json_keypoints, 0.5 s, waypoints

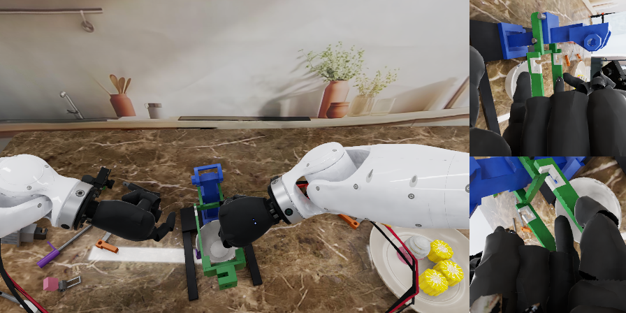R 451 -10 109, 21 7 -98, 18 -98 -4, 14, tips 11 -137 195, 18 -153 184, -25 -133 94, -8 -135 88, 8 -125 80. L 473 148 130, 59 -22 -78, -33 -95 2, 41, tips -17 123 202, -4 171 195, -23 131 94, -13 128 84, 4 124 76. Camera 160 -10 625, 69 0 -73, 0 -100 0
{"right": {"points": [425.9, -19.1, 226.4, 447.8, 6.6, 110.0, 454.1, -27.1, 108.8], "thumb": [10.6, -136.6, 195.3], "index": [17.9, -152.7, 183.6], "middle": [-25.5, -133.3, 93.9], "ring": [-7.9, -135.4, 87.9], "little": [8.2, -124.8, 79.8]}, "left": {"points": [401.9, 174.4, 223.0, 462.9, 119.0, 130.5, 482.8, 176.9, 129.3], "thumb": [-17.5, 122.7, 202.3], "index": [-4.2, 171.3, 195.0], "middle": [-22.7, 130.7, 94.1], "ring": [-13.1, 128.4, 84.4], "little": [4.4, 123.6, 75.9]}}

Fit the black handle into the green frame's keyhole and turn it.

{"right": {"points": [422.9, -20.4, 268.3, 444.9, 7.4, 152.1, 451.8, -29.8, 150.7], "little": [8.3, -124.7, 79.9]}, "left": {"points": [401.9, 174.3, 223.2, 462.5, 117.8, 130.7, 483.2, 177.9, 129.4], "thumb": [-16.5, 123.6, 202.0], "index": [-3.9, 170.9, 194.8]}}
